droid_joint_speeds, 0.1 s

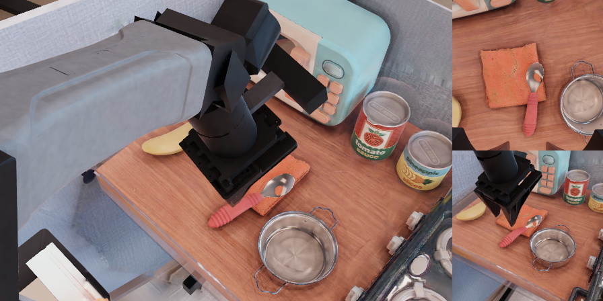R joints 14 81 55 -47 7 24, 255 58 83, 32 -5 -94, -19 -98 -1, 45. Camera 33 -156 593, 42 40 -81, 68 -73 0

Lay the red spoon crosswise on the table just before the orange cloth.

[-0.01, 0.03, 0.01, 0.02, -0.02, -0.04, 0.39]
